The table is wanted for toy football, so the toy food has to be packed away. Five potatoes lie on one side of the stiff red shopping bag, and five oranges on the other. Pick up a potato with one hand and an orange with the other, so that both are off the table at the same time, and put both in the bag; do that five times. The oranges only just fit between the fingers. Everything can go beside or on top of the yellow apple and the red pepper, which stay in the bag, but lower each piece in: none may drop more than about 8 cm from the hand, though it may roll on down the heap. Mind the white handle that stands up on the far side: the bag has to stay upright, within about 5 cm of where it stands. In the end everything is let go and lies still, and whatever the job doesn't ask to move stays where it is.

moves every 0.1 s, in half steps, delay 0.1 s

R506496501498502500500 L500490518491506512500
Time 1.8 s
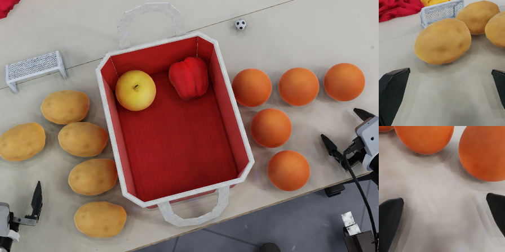C572 R570730326450539578582492557082e576698248 L416723298507520598598515490082e442703224

R514490501497504497500 L501482535480514524500
R522484505493506496500 L505474552469522540500
R525476507493508496500 L511474555461526547500
R526470514492510498500 L514480548456526552500
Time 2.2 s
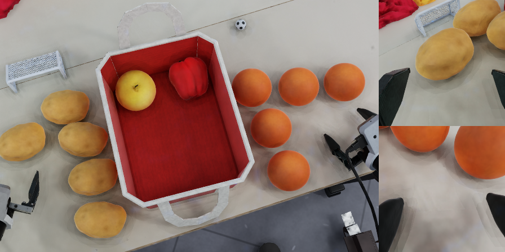C572 R572729326452543577583492555082e577697248 L416719304512532594593529478082e439699227

R523468515492512498500 L515488536452524551500
R523468517490512498500 L515494524452524553500
R518466520493510496500 L511494517452522553500
R514466521493510496500 L508496510452522553500
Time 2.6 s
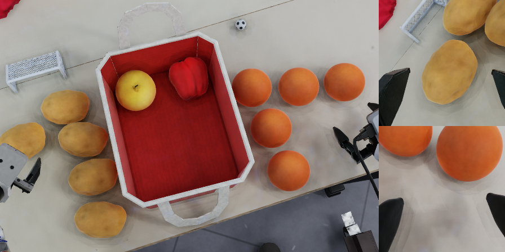C572 R576724329459549577586493551082e579693250 L419715312511562578572548451082e433689236

R512468519493510496500 L505498505452520553500
R508472518495508497500 L502502500451520555500
R508474518495508497500 L498502498453520557500
R505480515495506497500 L493502494453520555500
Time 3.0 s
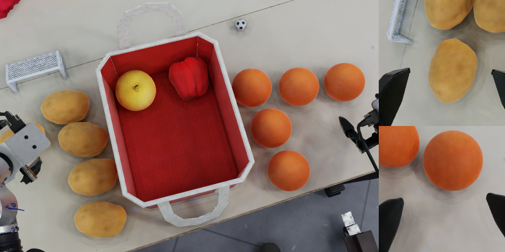C572 R578720332464553577588493547082e580690253 L421715313498582557547551428082e433683244

R505482513495506497500 L491500494456518554500
R502486511497506497500 L489502494461516547500
R501488513497506497500 L491504494467514542500
R500490510 L491502496475510531500
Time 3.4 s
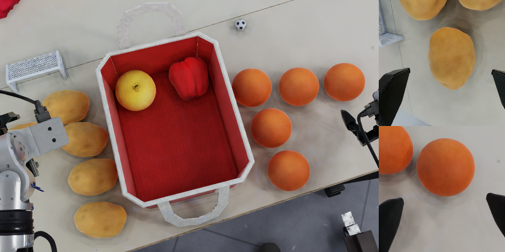C572 R578718333467556576589493544082e580689255 L421715312479590538524542412082e435679250

R500492510497504497500 L492498500482508525500
R503494505 L491494502491504514500
R503494505 L493492503498502508500
R503492503 L497490505
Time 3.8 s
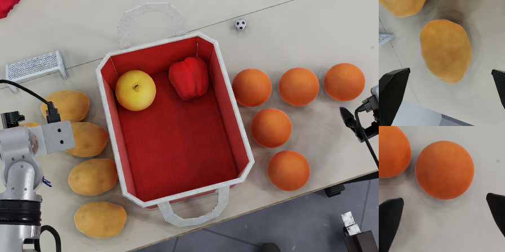C572 R578718334469558575590493543082e580688256 L420717311471591530516536408082e436678253

R501492504 L499488506
R503492505 L497490505
R503494503 L497490505
R502494502 L497490505
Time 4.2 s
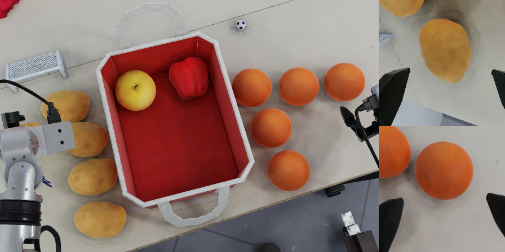C572 R578718335469558575590493543082e580688257 L420716311471591531515536408082e436678253

L497492505
L497494503
hold
hold
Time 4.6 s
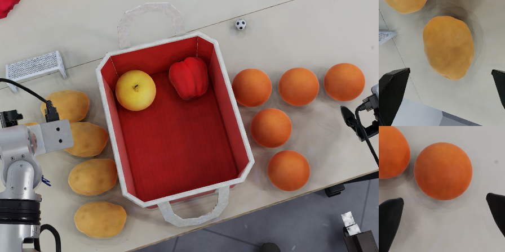C572 R578717335469558575590493543082e580688257 L419715311470590531516537409082e436678253

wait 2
R493512521 L495518505
R485528542 L487538512
R480546553 L483550515
R482562545495500497500 L479554512
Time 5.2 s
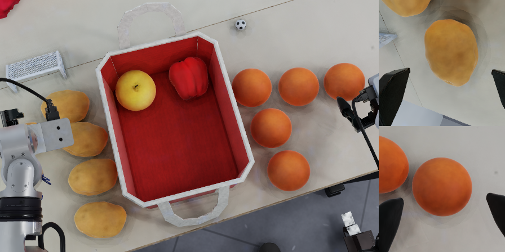C572 R576718342468555577590493542082e577688263 L418720313471590533516538409082e437679255

R486560538493500496500 L481548510
R487554532493498494500 L483542511
R489544522493498494500 L485534505
R489538514495498495500 L487528503
